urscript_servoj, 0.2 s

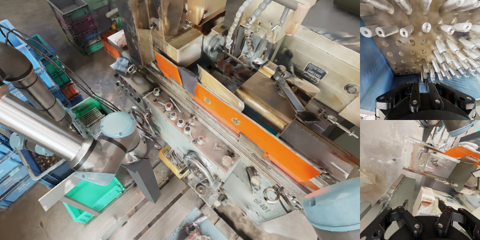R joints 44 -126 110 -95 -71 -42, 375 -505 723, 47 -1 -88, 1 100 0, 88. L joints 188 -41 130 -165 -125 124, -33 809 123, 60 -11 -79, 32 94 12, 19. Camera -227 57 1160, 46 26 -85, 49 -87 0
servoj([0.7715, -2.1928, 1.9175, -1.6581, -1.2357, -0.7263]) # right
rq_move(0) # right
servoj([3.2846, -0.7211, 2.2669, -2.8803, -2.1861, 2.1574]) # left
rq_move(199) # left

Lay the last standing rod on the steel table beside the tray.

servoj([3.2846, -0.7190, 2.2642, -2.8799, -2.1864, 2.1573]) # left
rq_move(254) # left
